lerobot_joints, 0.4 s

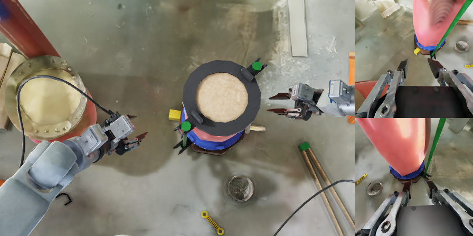R joints -34 55 -7 58 2 9 -71, 474 -164 159, 2 70 -71, 100 -2 1, 34. L joints 94 -49 -24 -116 -9 29 23, 337 178 211, 53 -43 -73, -69 -72 -7, 50. Camera 133 39 1247, 23 4 -97, 18 -98 0
{"right_j1.pos": -34.4, "right_j2.pos": 55.4, "right_j3.pos": -6.6, "right_j4.pos": 57.8, "right_j5.pos": 1.6, "right_j6.pos": 8.5, "right_j7.pos": -70.9, "right_grip.pos": 33, "left_j1.pos": 93.9, "left_j2.pos": -49.1, "left_j3.pos": -23.9, "left_j4.pos": -116.3, "left_j5.pos": -9.2, "left_j6.pos": 28.8, "left_j7.pos": 22.9, "left_grip.pos": 49}

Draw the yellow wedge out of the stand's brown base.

{"right_j1.pos": -31.2, "right_j2.pos": 58.1, "right_j3.pos": -5.8, "right_j4.pos": 48.1, "right_j5.pos": 13.9, "right_j6.pos": 16.8, "right_j7.pos": -74.7, "right_grip.pos": 33, "left_j1.pos": 79.9, "left_j2.pos": -42.9, "left_j3.pos": -15.3, "left_j4.pos": -109.6, "left_j5.pos": -6.2, "left_j6.pos": 29.5, "left_j7.pos": 34.5, "left_grip.pos": 49}
